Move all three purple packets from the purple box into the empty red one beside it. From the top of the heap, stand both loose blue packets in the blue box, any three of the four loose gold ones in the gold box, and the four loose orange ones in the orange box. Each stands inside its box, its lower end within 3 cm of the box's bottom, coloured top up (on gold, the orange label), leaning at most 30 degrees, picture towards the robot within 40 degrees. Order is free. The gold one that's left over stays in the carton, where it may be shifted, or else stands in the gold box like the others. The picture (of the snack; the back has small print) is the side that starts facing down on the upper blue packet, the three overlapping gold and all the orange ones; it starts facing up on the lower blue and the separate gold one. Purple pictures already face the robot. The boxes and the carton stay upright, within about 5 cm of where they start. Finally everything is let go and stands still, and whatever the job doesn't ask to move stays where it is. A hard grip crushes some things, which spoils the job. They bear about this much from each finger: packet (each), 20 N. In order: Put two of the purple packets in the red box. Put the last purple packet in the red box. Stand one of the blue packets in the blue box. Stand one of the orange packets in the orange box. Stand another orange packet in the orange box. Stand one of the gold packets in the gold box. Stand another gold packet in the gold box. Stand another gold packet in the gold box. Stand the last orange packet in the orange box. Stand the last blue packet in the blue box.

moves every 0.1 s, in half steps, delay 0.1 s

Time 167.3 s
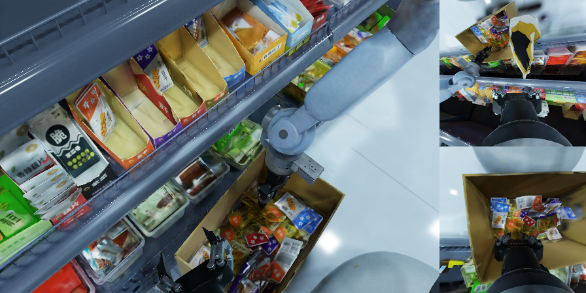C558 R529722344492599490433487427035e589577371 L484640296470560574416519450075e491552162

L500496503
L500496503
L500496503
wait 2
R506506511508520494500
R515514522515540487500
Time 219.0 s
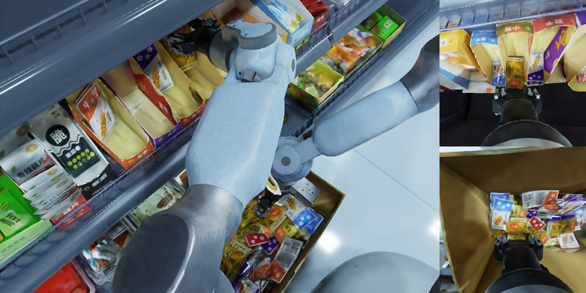C558 R530734346493600504435498424057e606606361 L474629411444538573421501439058e489594267

L486504503499492501500
L483500495
L490500496
L491500498
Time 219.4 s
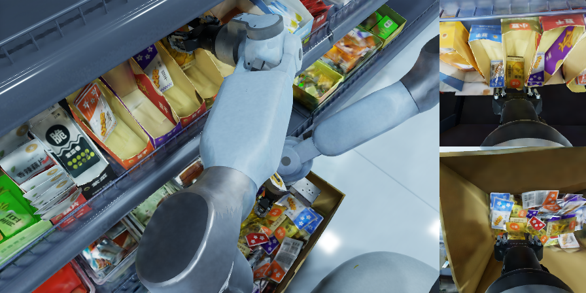C558 R530734346493600504435498424057e606606361 L473630412439539570425500434058e493595273

L491500498
L494500497
L496498499
hold
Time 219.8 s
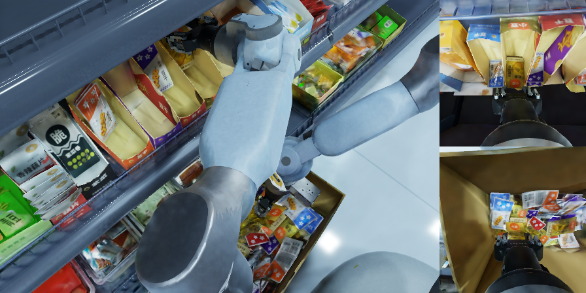C558 R530734346493600504435498424057e606606361 L472630412439539569425500434058e493595273

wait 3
L499506499
L499510499
L500512500
L501514501
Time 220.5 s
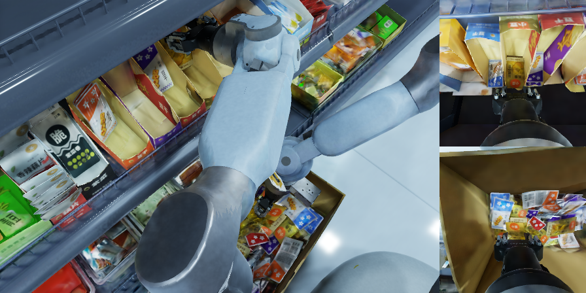C558 R530734346493600504435498424057e606606361 L471630412438538569425500433058e493595273

L504516501
L506514503
L507514501e497492503
L507514501e497492503
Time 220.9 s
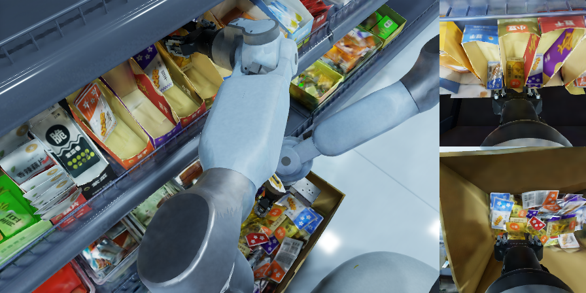C558 R530734346493600504435498424057e606606361 L471632412438538569426500433058e493595272

L500500500
L500500500
hold
L504502501
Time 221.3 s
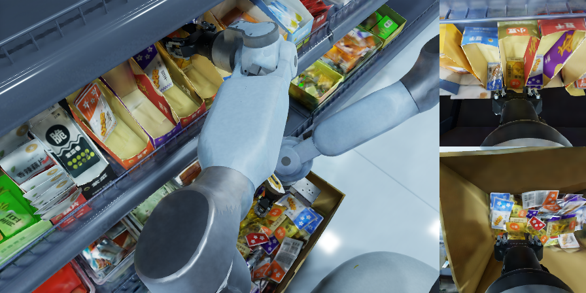C558 R530734346493600504435498424057e606606361 L471633411438538569426500433058e493594273

L506502503
R500482500 L506500503500500500514
R500466500 L504502501500500500514
R497444500 L503492503500500500511
